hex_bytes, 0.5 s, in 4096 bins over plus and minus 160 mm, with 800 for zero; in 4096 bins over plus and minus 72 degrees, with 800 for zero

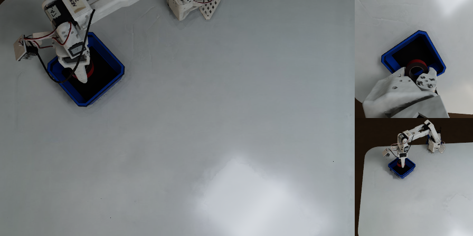R -187 618 213, -7 100 -3, 16 -2 -99, 43. Camera 688, -3 98 18, 100 3 0

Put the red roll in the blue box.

8177D09D282084981AFFF
